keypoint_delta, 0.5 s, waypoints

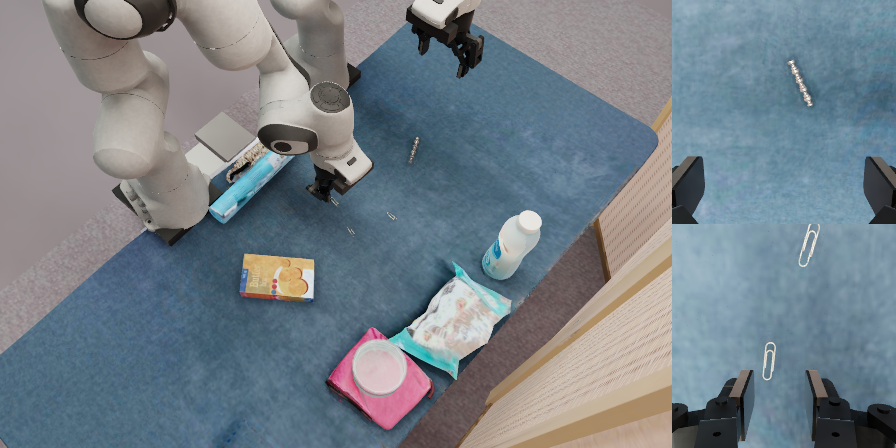R -13 1100 646, 0 100 0, -71 0 -70, 29. L 207 837 786, 2 100 -1, -74 2 67, 85. Camera 1163, 0 89 45, 100 0 0

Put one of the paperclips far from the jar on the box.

R505547507503499495496499503
